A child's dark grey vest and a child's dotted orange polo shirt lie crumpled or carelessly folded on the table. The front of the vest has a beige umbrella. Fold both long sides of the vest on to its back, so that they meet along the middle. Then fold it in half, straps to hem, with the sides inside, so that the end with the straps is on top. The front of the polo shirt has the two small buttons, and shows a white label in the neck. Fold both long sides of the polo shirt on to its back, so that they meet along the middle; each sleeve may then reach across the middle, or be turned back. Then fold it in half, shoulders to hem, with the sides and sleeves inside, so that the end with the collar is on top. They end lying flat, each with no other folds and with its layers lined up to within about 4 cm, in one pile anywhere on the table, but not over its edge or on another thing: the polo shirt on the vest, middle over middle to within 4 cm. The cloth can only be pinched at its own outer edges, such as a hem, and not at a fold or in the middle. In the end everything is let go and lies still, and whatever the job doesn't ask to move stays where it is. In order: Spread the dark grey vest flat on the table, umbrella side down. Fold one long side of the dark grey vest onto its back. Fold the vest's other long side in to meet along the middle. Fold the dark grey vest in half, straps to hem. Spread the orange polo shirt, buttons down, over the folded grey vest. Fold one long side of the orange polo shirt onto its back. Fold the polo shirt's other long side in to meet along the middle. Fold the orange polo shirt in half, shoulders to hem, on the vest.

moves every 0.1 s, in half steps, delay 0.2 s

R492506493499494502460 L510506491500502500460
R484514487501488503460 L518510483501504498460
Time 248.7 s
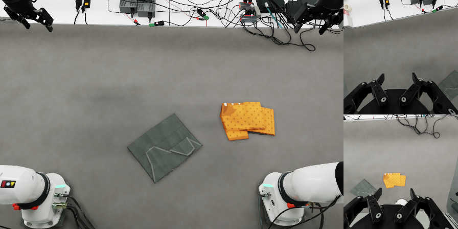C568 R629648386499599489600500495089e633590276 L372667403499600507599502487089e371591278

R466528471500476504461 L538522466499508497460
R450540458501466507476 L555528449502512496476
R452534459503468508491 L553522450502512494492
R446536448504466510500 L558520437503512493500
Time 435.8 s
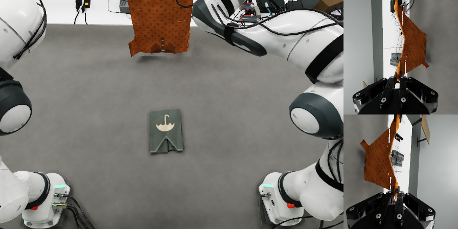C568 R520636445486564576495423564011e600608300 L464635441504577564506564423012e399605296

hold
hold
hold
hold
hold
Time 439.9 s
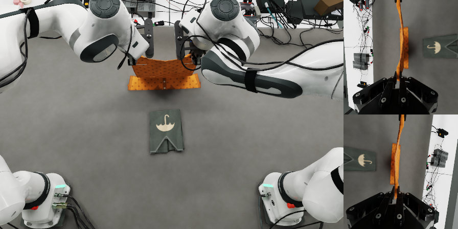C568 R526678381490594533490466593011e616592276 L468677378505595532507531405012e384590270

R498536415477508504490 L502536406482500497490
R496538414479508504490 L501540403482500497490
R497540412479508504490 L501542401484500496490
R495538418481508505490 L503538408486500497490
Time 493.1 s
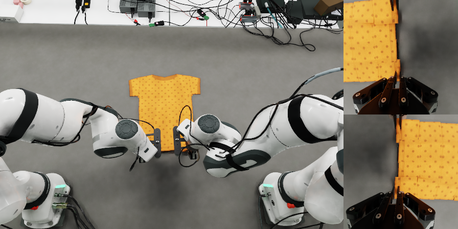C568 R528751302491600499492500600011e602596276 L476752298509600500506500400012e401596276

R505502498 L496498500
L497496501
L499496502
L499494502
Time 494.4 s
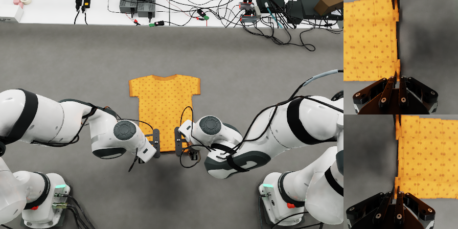C568 R529752301491600499494500600011e602597276 L476752298509600501507500400012e401596276

L496500498
L496500498
hold
hold
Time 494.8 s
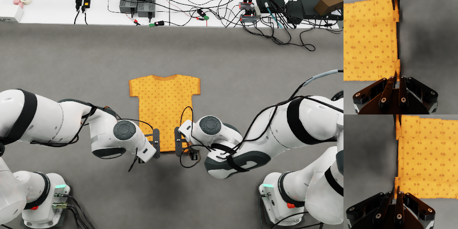C568 R529752301491600499493500600011e602597276 L475751298509600501507500400012e401596276

hold
hold
hold
hold
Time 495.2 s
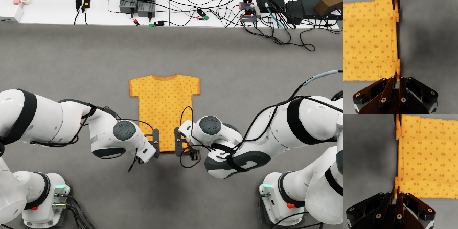C568 R529752301491600499493500600011e602596276 L475751298509600501507500400012e401596276

hold
hold
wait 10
R500500500500500500537 L500500500499498502538
R500498500500500500537 L500500500499498502538
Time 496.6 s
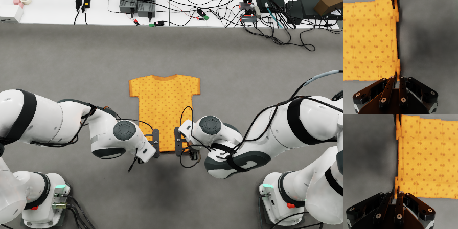C568 R529752302491600499493500600011e602596276 L475751298509600501507500400012e401596276

R500494500500500500537 L502496501500498500538
R502490501500500500527 L504490502500498500527
R504470502500500500515 L502470501500498500514
R506452500 L500450500
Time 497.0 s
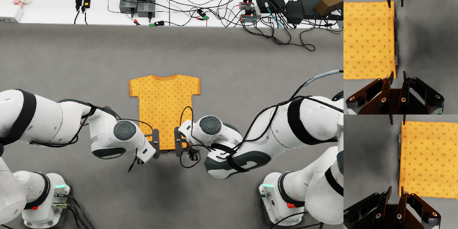C568 R529751301491600500493500600046e603596275 L475751298508600501507500400048e400596275

R517426507499504497500 L499426508500496500500
R524406514500508496500 L496410516503494499500
R541412536498520495500 L490424535505484498500
R554424554498530495500 L487446547507472499500
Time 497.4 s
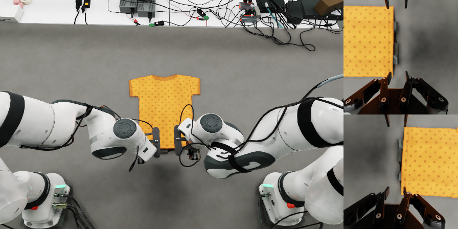C568 R528744302490600499495500600049e607594272 L475744298508600500510499401050e396593271

R551454549500528496500 L486472540505474498500
R559472556498534495500 L486496544503468499500
R564482561498542495500 L488508551504464500500
R556488553496538494500 L490510550504466500500
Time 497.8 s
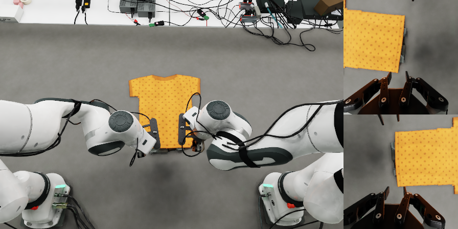C568 R533733309491600500506501600049e616590267 L474736303509600504523502403050e390591266

R559484561496542494500 L492510557504464500500
R562478564496546494500 L497512561505462498500
R553480556498542495500 L501512556505466498500
R555476561498542495500 L506514561505464498500
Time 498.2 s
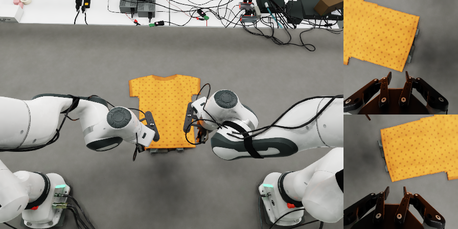C568 R540731318492600499525502597049e620590267 L471736310507599508541504409050e390590266

R557474566498544495500 L507516563505462498500
R552478558499540493500 L510520556503468499500
R553474565499542493500 L510524560503466499500
R555474572499544493500 L509526564503462499500
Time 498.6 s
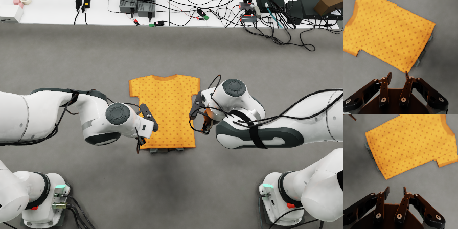C568 R548728326493600499543504590049e623589266 L469735317506599513557507418050e390591268

R549476565499540493500 L508528559503466499500
R554476574499542491500 L507528561503464497500
R559474578499544491500 L508528566504462495500
R554478569500538489500 L509528558503468497500
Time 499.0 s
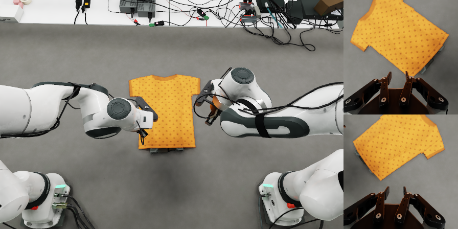C568 R553725334493600499559505580049e625589266 L468735324505599516572508431050e390591270

R560476576500540489500 L510528560504466495500
R564476580501544487500 L509530564505464493500
R557478571503538488500 L510530556504468495500
R562478577501540487500 L511530558507466494500
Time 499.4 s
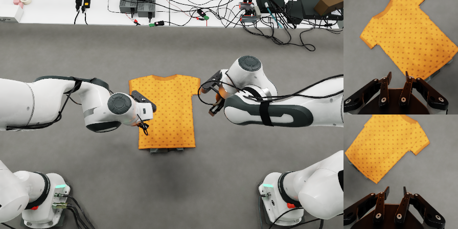C568 R559721343494600499574506567049e626589267 L467735332503598520584508446050e391592273

R564478580501542487500 L512530561507464494500
R559482574501538487500 L514530555507470494500
R562484577501538487500 L511532563505466493500
R562486577501540487500 L510532571507460492500
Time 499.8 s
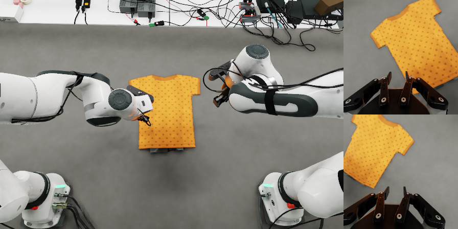C568 R566717352494600499585505552049e627589268 L466735339502597524593507463050e392593276

R552494564501532487500 L506540580508454490500
R543500554499524487500 L506548587510454491500
R532508539499514487500 L510548567507468494500
R524512531499510487500 L513558559504478495500
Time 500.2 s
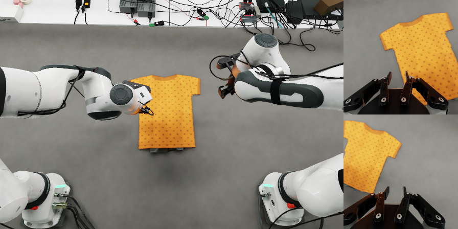C568 R571714358494600500592505539049e628589268 L464735349500596528599504486050e394595279

R521516528501506487500 L515562549503484497500
R522516526501506487500 L515562549504488495500
R522516526501504487500 L514560545504490495500
R522516526501504487500 L514556540504492495500
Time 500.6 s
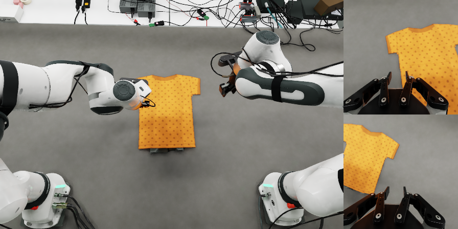C568 R572713359495600500593505537049e628589269 L463739355498595530600503498050e397597283

R517514522500504489500 L514550534503496497500
R510512517499502493500 L514546529503498497500
R504506510 L515544528503498499500
R500500504 L513544527
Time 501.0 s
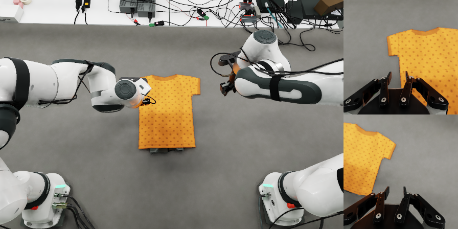C568 R574715362499600500594501535049e627589271 L463743359498595531600501503050e400599286

L512544529503498497500
R500494496 L510544528
R500494494 L512542524
R500496494 L512538518
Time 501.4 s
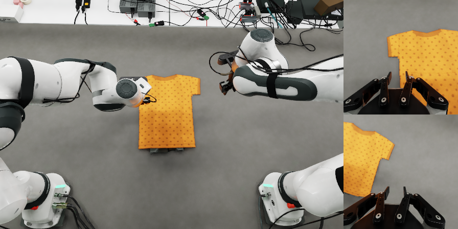C568 R574716363500600499594500535049e625590273 L463744361498595531600500506050e401601287

R500496494 L514536514
R500496494 L512534513
R500496494 L512532513
R500496494 L512532513
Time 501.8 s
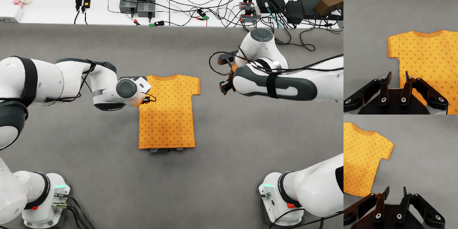C568 R574716363500600499594500535049e625590273 L463745361498595531600500506050e402601288

R502496494 L511532511
R502496494 L508526507
R502498494 L505516504
R502500494 L501504503
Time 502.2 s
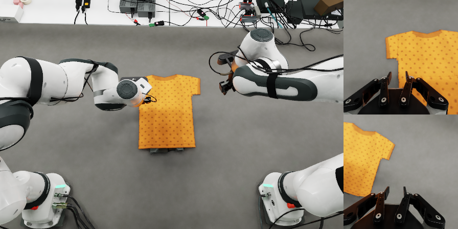C568 R574715363500600499593500535049e626590273 L464748363499595532600500505050e404603290

R502502494 L498496499
R502502496 L496490498
L497490497
L495490496
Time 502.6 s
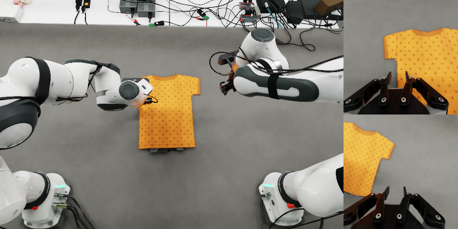C568 R574715362500600499593500536049e626590272 L465750363499595532600500504050e405605291

L495490496
L495490496
L495492496
L495492496
L493494495
L492498493
